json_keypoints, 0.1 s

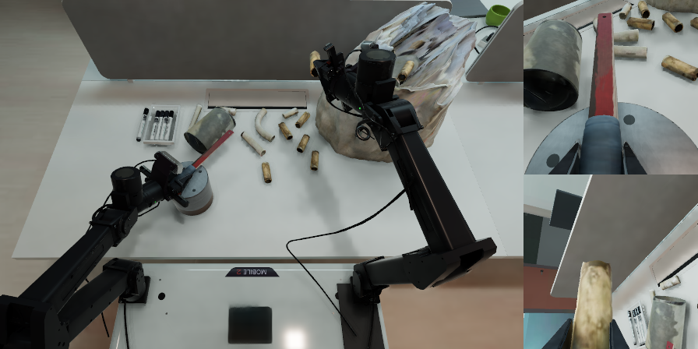R 404 -155 394, 86 40 -31, -14 -40 -90, 23. L 280 182 134, 72 -56 -41, -62 -78 -3, 26. Camera -158 -18 879, 51 -1 -86, 0 -100 1
{"right": {"points": [300.6, -203.5, 431.1, 407.0, -146.7, 413.3, 401.2, -163.9, 374.8]}, "left": {"points": [193.4, 249.0, 183.2, 265.5, 164.2, 132.9, 294.1, 199.9, 134.5]}}

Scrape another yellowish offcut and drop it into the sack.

{"right": {"points": [319.8, -237.4, 454.0, 431.9, -205.7, 423.3, 430.1, -219.7, 409.1]}, "left": {"points": [189.4, 248.5, 176.3, 266.0, 172.4, 123.0, 278.8, 187.8, 123.1]}}
